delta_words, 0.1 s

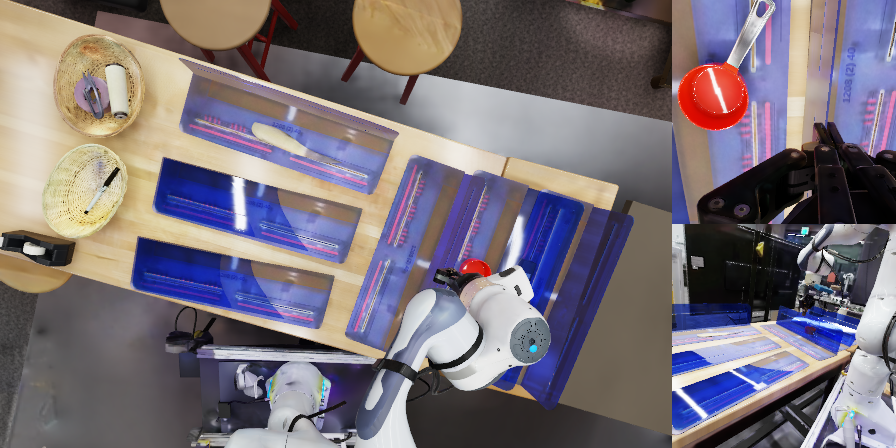R 255 964 -265, -9 100 3, -94 -10 31, 3. Camera 1101, 0 99 -16, 100 0 0

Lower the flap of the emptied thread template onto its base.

R right 1 away 1 tipaway 0 close 3
